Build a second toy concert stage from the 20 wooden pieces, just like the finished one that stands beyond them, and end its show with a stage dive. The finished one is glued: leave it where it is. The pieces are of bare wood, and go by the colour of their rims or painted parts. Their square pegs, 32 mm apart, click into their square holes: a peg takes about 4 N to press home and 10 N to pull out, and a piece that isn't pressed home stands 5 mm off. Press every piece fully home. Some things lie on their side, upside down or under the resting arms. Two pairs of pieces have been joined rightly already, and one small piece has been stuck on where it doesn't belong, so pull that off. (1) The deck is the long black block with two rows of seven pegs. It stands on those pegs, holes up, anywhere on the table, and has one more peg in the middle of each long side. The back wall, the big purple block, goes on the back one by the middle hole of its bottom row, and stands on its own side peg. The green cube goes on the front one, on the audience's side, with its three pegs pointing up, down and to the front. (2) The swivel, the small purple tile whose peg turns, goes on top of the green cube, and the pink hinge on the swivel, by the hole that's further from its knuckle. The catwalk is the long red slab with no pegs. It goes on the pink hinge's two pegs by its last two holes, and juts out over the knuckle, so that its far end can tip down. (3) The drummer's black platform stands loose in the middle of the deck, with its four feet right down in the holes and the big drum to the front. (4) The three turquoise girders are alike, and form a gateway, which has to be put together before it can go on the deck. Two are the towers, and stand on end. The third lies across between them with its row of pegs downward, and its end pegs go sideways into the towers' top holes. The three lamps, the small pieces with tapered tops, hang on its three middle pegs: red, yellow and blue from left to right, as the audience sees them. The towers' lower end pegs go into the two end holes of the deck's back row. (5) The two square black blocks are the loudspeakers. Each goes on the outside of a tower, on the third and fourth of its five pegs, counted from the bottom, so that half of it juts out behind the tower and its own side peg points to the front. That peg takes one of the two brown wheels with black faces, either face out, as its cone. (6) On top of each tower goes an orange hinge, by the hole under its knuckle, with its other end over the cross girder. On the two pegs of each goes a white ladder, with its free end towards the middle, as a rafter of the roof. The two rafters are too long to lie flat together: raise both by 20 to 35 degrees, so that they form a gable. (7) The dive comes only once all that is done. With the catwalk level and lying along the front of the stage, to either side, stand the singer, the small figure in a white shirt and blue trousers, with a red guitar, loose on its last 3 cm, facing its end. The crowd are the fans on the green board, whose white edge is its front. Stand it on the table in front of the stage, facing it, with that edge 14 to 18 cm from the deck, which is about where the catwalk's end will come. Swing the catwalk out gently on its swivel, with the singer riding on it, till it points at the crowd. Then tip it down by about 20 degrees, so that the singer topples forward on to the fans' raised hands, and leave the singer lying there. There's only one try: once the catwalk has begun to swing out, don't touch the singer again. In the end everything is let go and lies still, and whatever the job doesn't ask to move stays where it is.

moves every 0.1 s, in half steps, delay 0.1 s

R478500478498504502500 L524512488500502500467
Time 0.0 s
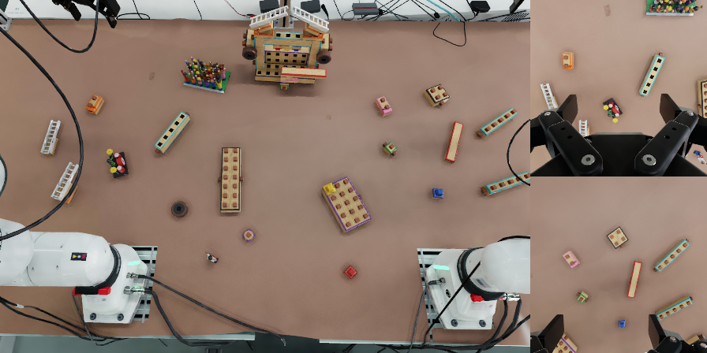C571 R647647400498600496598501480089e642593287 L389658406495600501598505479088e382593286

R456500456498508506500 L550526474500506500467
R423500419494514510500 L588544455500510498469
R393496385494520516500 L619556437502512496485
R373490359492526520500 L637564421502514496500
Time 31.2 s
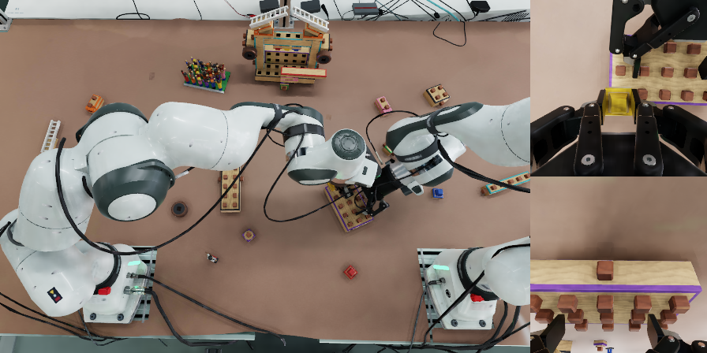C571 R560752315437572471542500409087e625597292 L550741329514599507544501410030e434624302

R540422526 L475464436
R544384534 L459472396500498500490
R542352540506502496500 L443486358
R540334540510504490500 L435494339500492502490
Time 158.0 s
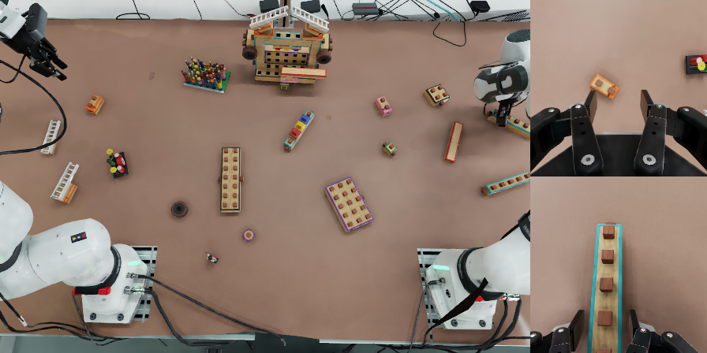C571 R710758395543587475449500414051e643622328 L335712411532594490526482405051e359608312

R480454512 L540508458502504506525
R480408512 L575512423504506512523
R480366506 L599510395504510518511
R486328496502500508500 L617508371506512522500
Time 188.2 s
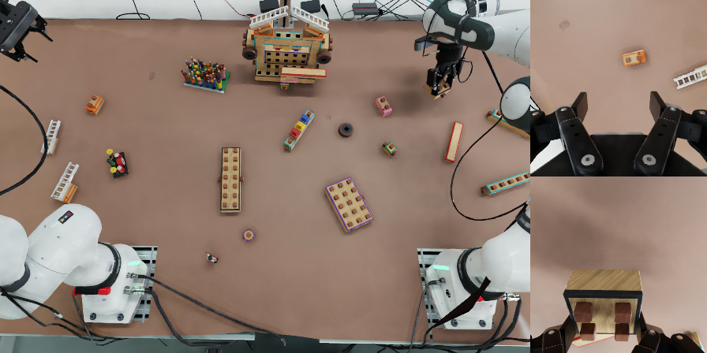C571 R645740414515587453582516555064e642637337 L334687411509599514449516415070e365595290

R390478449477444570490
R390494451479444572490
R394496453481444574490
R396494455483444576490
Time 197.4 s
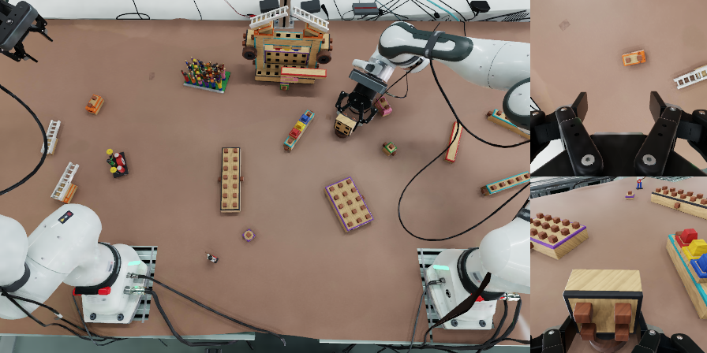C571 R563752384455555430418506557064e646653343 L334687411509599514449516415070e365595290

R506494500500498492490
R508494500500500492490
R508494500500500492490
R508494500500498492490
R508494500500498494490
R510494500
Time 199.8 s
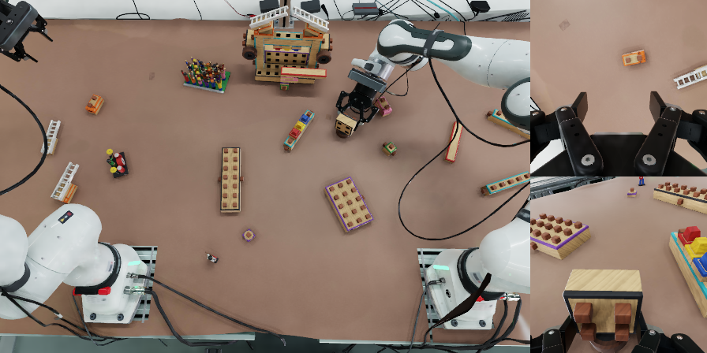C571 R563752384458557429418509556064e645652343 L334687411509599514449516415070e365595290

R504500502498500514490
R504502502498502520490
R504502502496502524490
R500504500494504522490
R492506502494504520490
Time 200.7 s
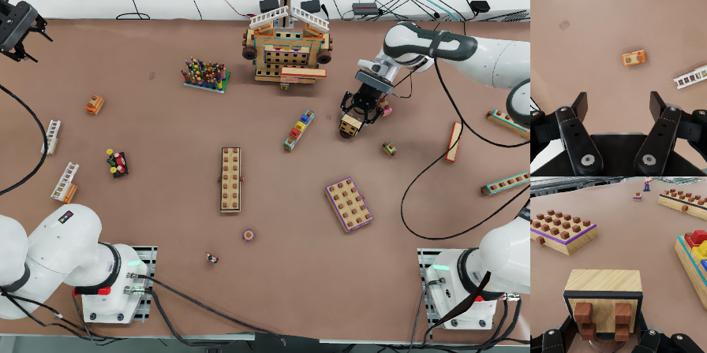C571 R567752384455554429416503554064e648653342 L334687411509599514449516415070e365595290

R484516502498506510490
R484516502498506510490
R480512504498506510490
R478508506496506510490
R476508506496506510490
R476506506496506510490
R476506506496506510490
R478506506496506510490
R478506506496506510490
R478506506496506510490
R480506506496506510490
R484506508498504508490
R490506512500504506490
R494506512
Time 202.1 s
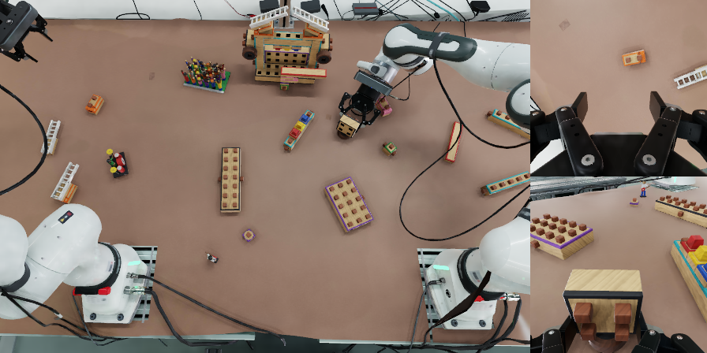C571 R565753383452551428417501556064e649654343 L334687411509599514449516415070e365595290

R498504510
R500504506
R502502504
R502502502
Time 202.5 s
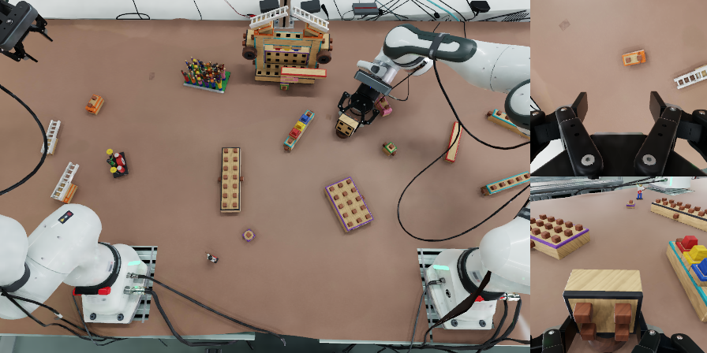C571 R564753384451550429418499557064e649656343 L334687411509599514449516415070e365595290

R502502502
R502502502
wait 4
R504502498
R504502498
R504502498
R504502498504498496490
R502500498506498496490
R504506496506498494490
R510508492506498494490
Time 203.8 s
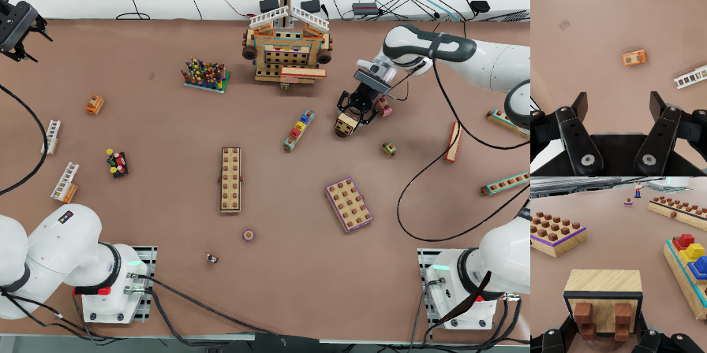C571 R563753385450551430418499557064e649656343 L334687411509599514449516415070e365595290

R514512488506498492490
R518514486506496492490
R520512484510496492490
R520512484512496490490
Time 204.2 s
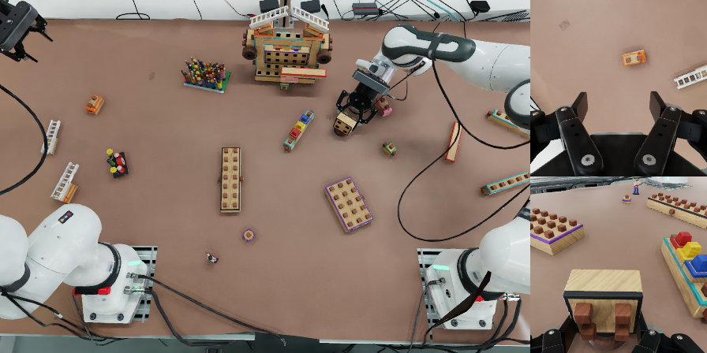C571 R562754386450553431418498558064e648655343 L334687411509599514449516415070e365595290

R520512484512496496490
R520512484508496504490
R520512484500498504490
R520512486490498502490
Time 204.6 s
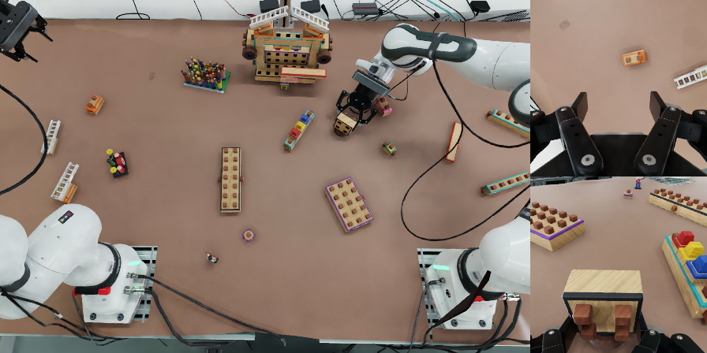C571 R562754386451556433418496557064e649652342 L334687411509599514449516415070e365595290

R518512484486500496490
R518512484484500488490
R514512486490500486490
R508512488498500482490
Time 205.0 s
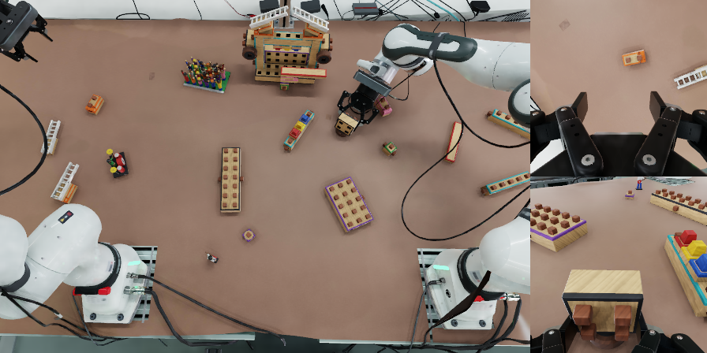C571 R564754386452555432418499557064e648652342 L334687411509599514449516415070e365595290

R508510486506498488490
R510510486512498494490
R510510486508498500490
R512510484504498506490
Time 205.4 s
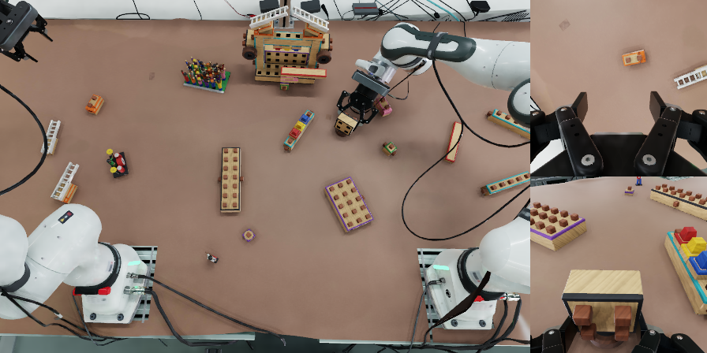C571 R563754386453558433418499557064e648652342 L334687411509599514449516415070e365595290

R512510484498498504490
R512510484494500500490
R508506486492500500490
R504500488492500502490
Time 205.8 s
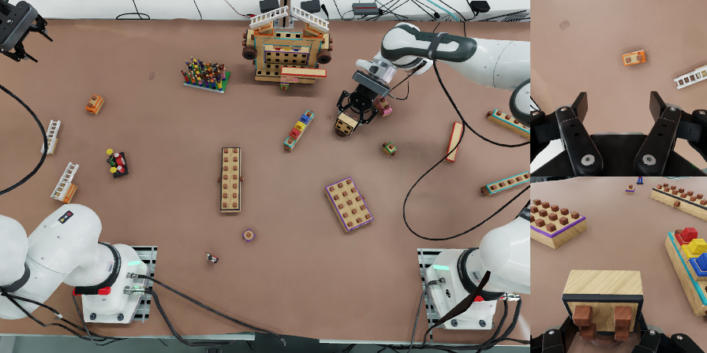C571 R563754386453558434417498556064e648651342 L334687411509599514449516415070e365595290

R504498488492500502490
R502496488492500502490
R502496488492500502490
R502496488492500502490
R502496488492500502490
R502496488492500502490
R502496488492500502490
R502496492492500502490
R500496498
R498496500
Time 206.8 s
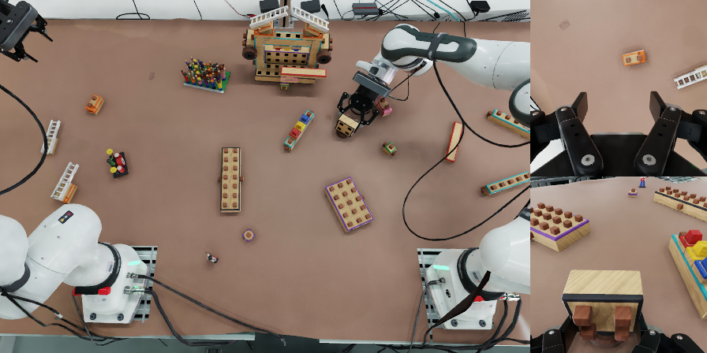C571 R564754384453556432417499556064e648652342 L334687411509599514449516415070e365595290

R496496502
R496496502
R496496502
R496496502
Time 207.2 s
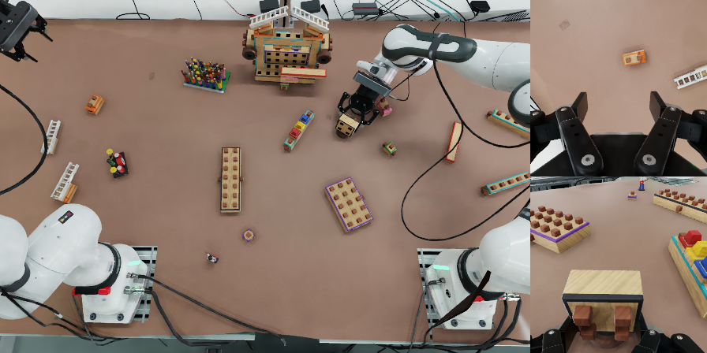C571 R564754384453555431417499556064e649653342 L334687411509599514449516415070e365595290

R496496502
R498496502
hold
hold
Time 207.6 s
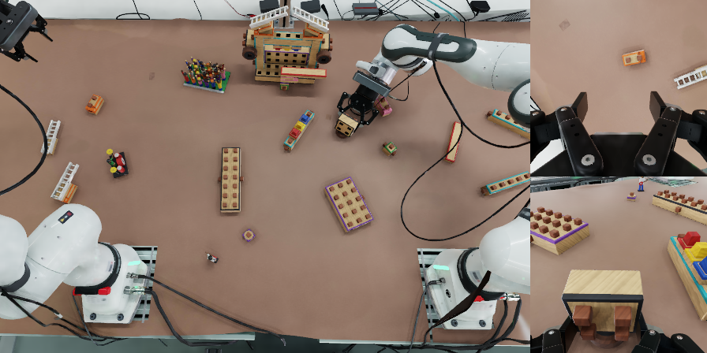C571 R564754384452554431417499556064e649653342 L334687411509599514449516415070e365595290

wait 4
R502500498506500496490
R502502498510500492490
R506506496510500492490
R510510488510498490490
R516512484508498490490
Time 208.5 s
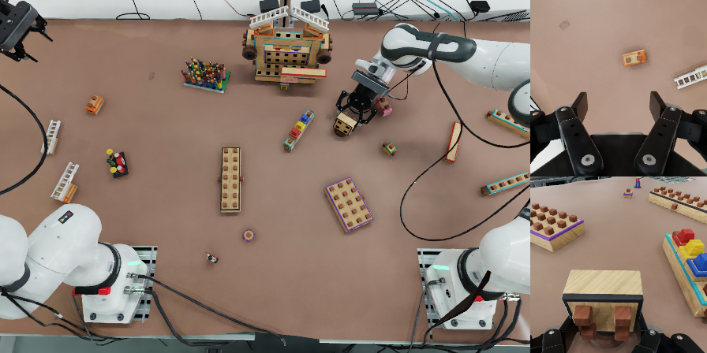C571 R562754386452556433418498557064e648653342 L334687411509599514449516415070e365595290

R518516484508498490490
R520516484508498494490
R520514484508498496490
R520514484502496494490
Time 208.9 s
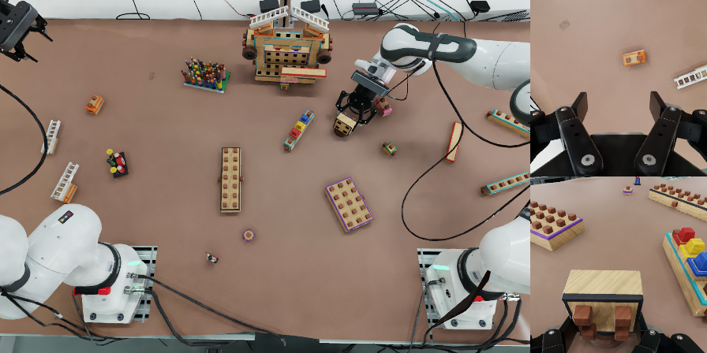C571 R562754386452558434418498558064e649652342 L334687411509599514449516415070e365595290

R520514484498496492490
R520514484500496486490
R518514486504496480490
R518514486510496482490
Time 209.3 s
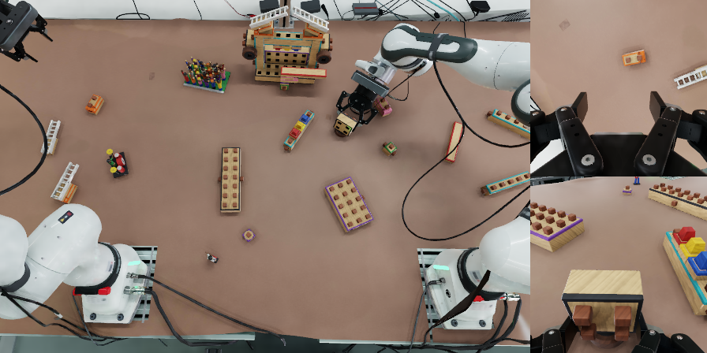C571 R563754385452558434419500558064e649651342 L334687411509599514449516415070e365595290

R518514486518494486490
R518514486520494494490
R520516486518494502490
R520516486510496508490
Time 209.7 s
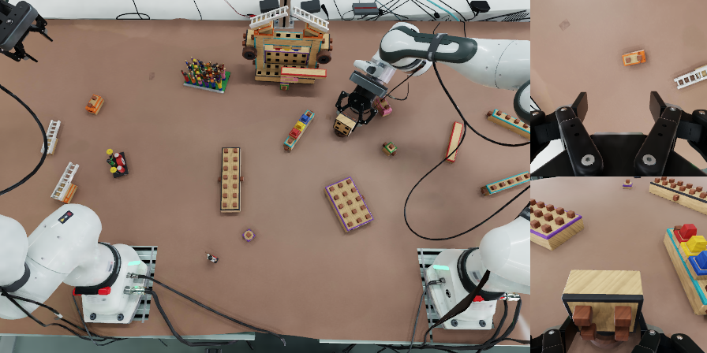C571 R562754385454562436418499558064e649649341 L334687411509599514449516415070e365595290

R520516488500496510490
R520516488494496504490
R514514488490496498490
R506514490496496496490
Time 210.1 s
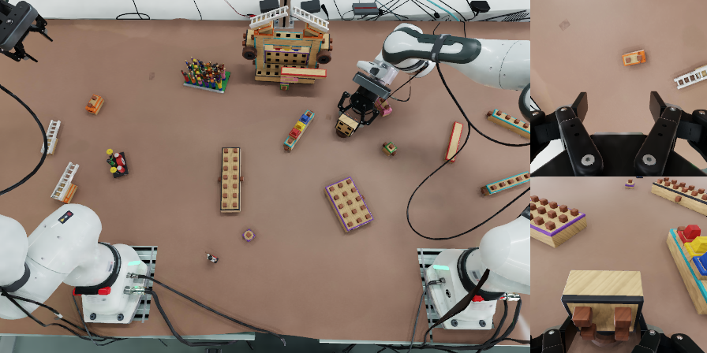C571 R565754384454560435418499557064e650648341 L334687411509599514449516415070e365595290

R502514496504498494490
R498508498504498496490
R496504500504498496490
R494500500
R492496502502498498490
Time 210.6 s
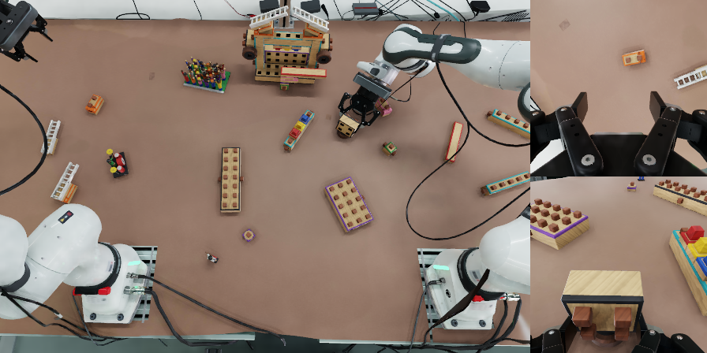C571 R565754384454560434418499557064e650649341 L334687411509599514449516415070e365595290

R494496502
R496498504
hold
hold
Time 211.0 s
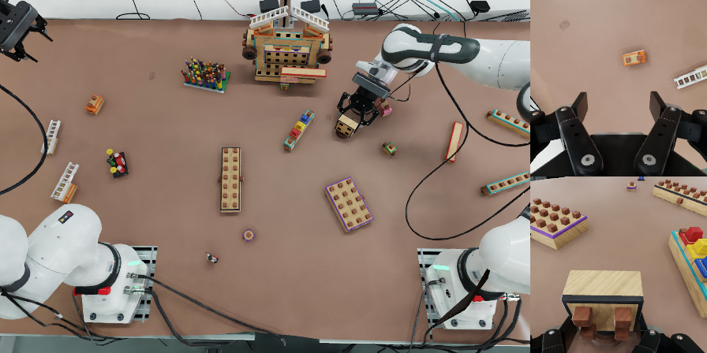C571 R564754384454560434418499557064e650649341 L334687411509599514449516415070e365595290

hold
hold
hold
hold
hold
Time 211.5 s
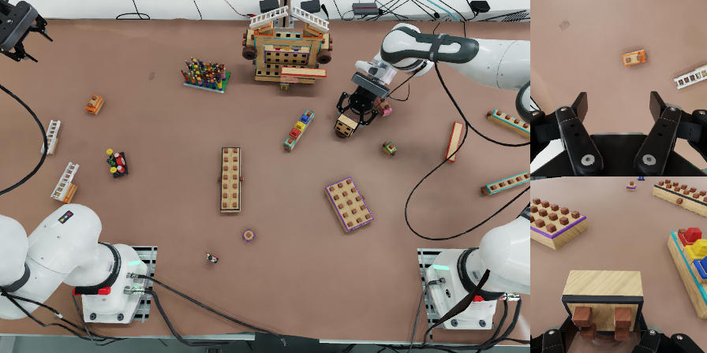C571 R563754384454560435417499556064e649649341 L334687411509599514449516415070e365595290

R504498498
R504496498
R504496498
R504496498
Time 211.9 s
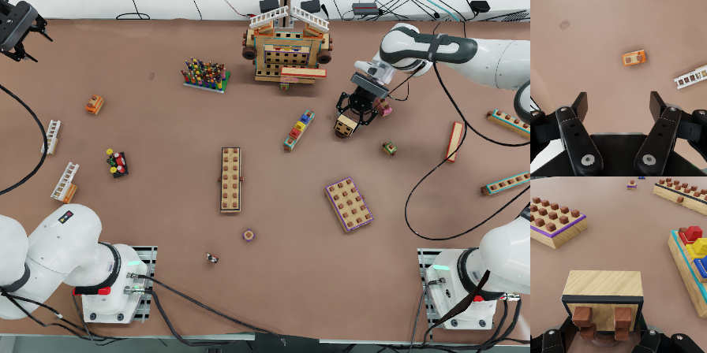C571 R563754385455561434417499556064e649649341 L334687411509599514449516415070e365595290

R502496498
R500496496
R498496496
R498498494
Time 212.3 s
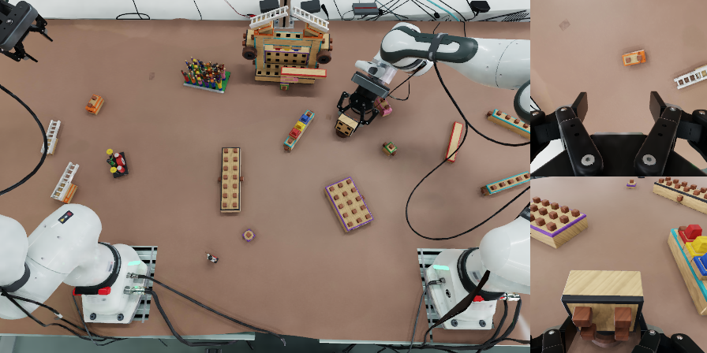C571 R564754385455561435418500557064e648648341 L334687411509599514449516415070e365595290

R500498494
R500500496
R502500496
hold
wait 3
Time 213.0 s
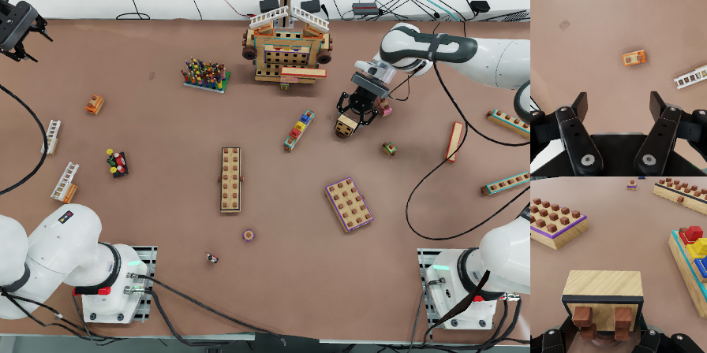C571 R564754384455561434417500556064e648648341 L334687411509599514449516415070e365595290

hold
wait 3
R502472502
R502446502
R526412510502508498490
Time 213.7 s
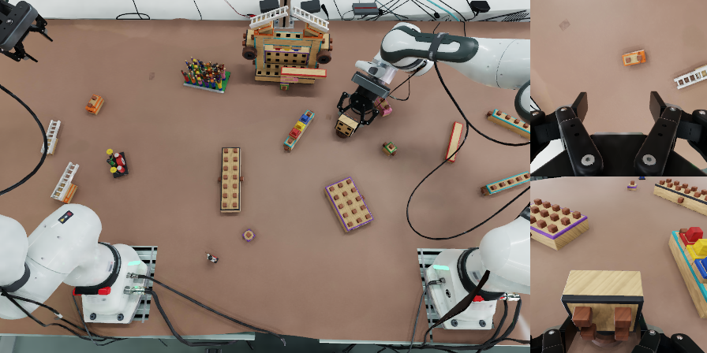C571 R564753384455560434418499557064e649647341 L334687411509599514449516415070e365595290

R548388516504514494490
R592404529506530490490
R626428535506540486490
R646462541506552486490
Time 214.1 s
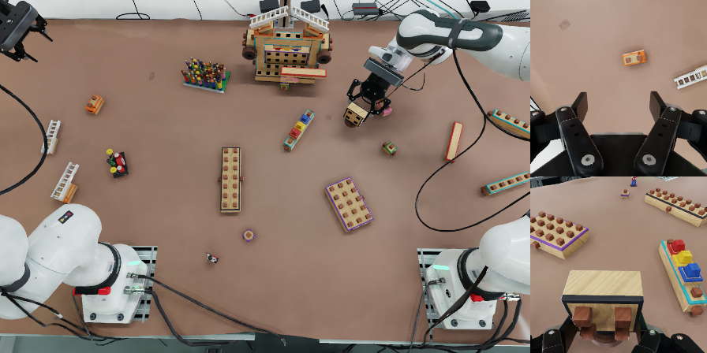C571 R574738390449564442424499565064e655635335 L334687411509599514449516415070e365595290

R650486543506556488490
R648500545504560490490
R642504547502562492490
R638502551502562496490
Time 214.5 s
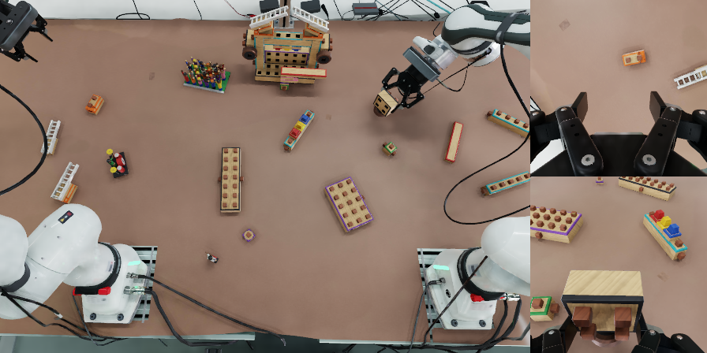C571 R599737398437567461447499585064e667625325 L334687411509599514449516415070e365595290

R636498555500562498490
R636494559498560502490
R636494561498556506490
R630502561496552508490
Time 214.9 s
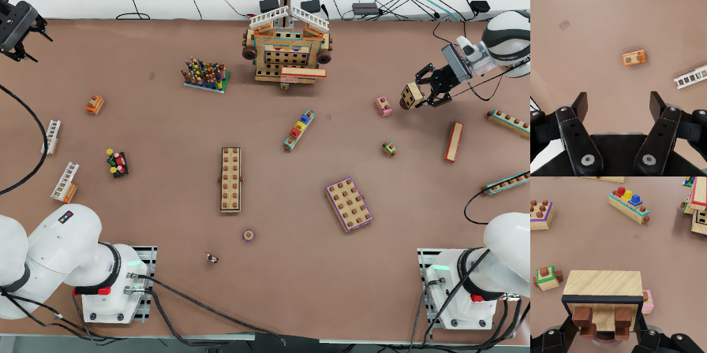C571 R623737405427566483476498597064e676622318 L334687411509599514449516415070e365595290

R623512563496548512490
R588538555496534510490
R554562550498524510490
R514574546500512510490
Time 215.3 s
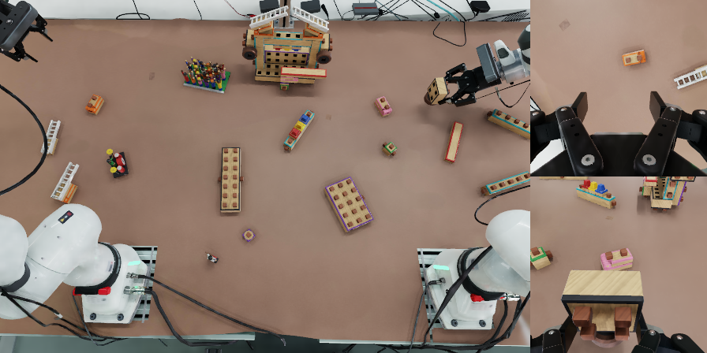C571 R641739409424565497496500600064e682623314 L334687411509599514449516415070e365595290

R490578544500506508490
R482564542502502508490
R484550540502500506490
R486536538
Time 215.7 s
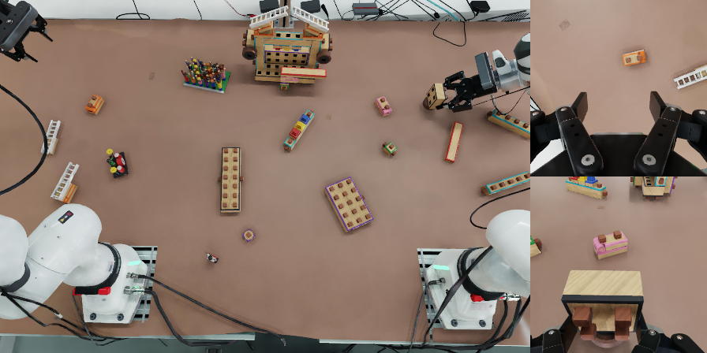C571 R643749410422563500501501600064e685629317 L334687411509599514449516415070e365595290

R490528538
R490524536
R490524534
R490524532
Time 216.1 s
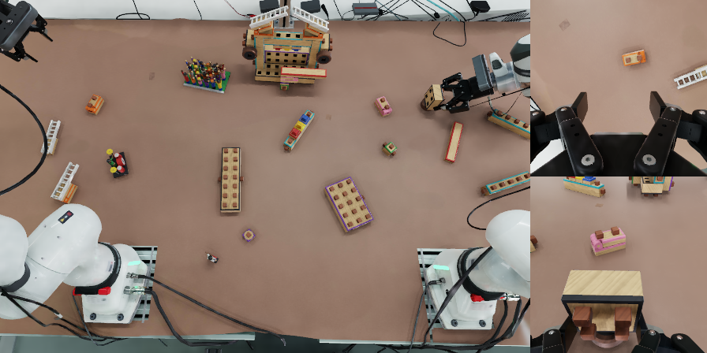C571 R643751410422562500501501600064e686631318 L334687411509599514449516415070e365595290

R490526532
R490524532
R490520532
R490518532
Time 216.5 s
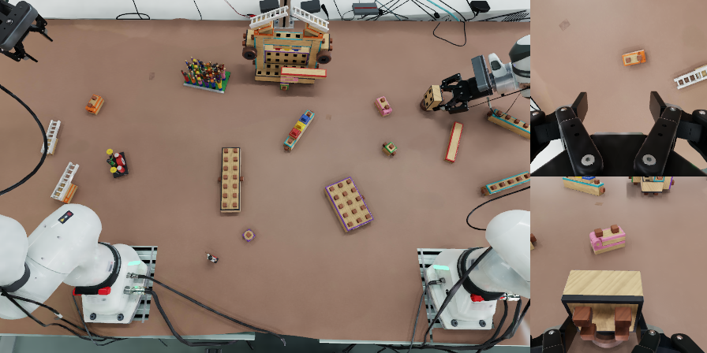C571 R642752411422562500501501600064e686632318 L334687411509599514449516415070e365595290

R490518530
R492516528
R498514522
R506510514
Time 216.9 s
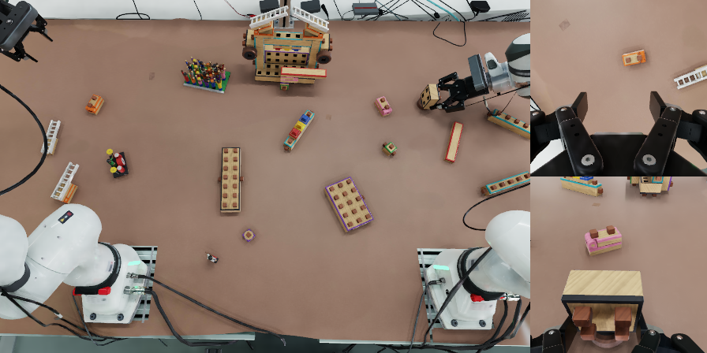C571 R640754413421561500500500600064e686634320 L334687411509599514449516415070e365595290

R510504506
R508500500
R504500496
R502500494
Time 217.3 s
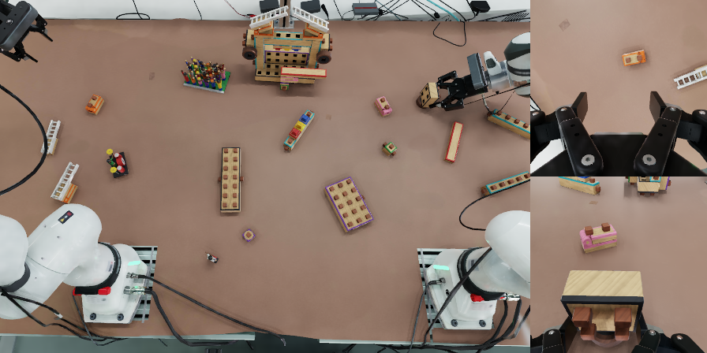C571 R641754415421561500500499600064e686636321 L334687411509599514449516415070e365595290

R502500494
R502500494
R502500494
R502500494
R502500494
R502500494
R502500494
R502500494
R502498498500500500519
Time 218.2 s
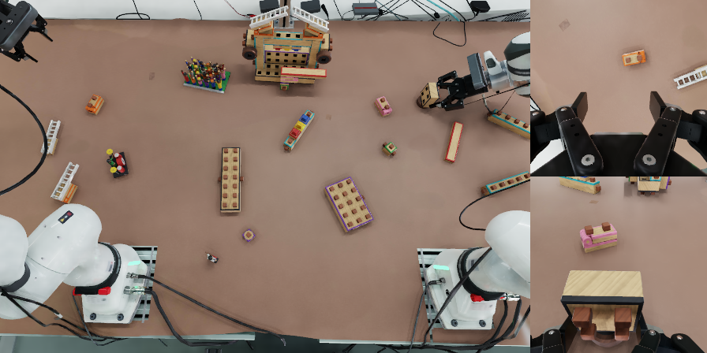C571 R641754415421562500500500600064e686636321 L334687411509599514449516415070e365595290

R500498500500500500519
R500498502500500500519
R498498502500500500514
R494496504
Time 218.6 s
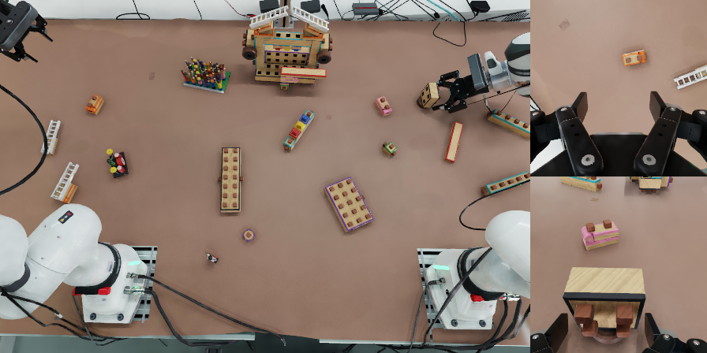C571 R642755414422562499499500600082e687636321 L334687411509599514449516415070e365595290

R492494506
R490494506
R490494506
R490494506
R490494506
R492494506
R494494506
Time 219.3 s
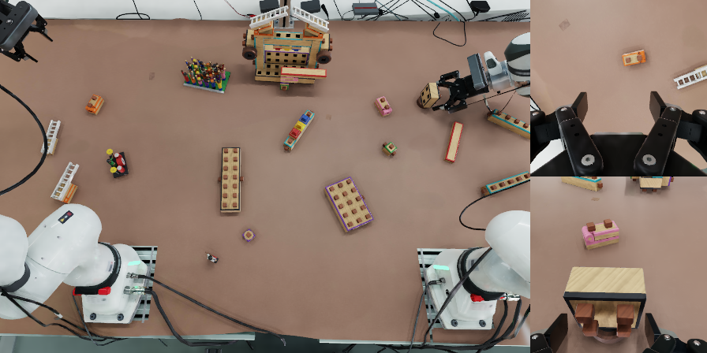C571 R642755414422562499499500600082e687636321 L334687411509599514449516415070e365595290

R496494506
R500494506
R500496504
R502496504
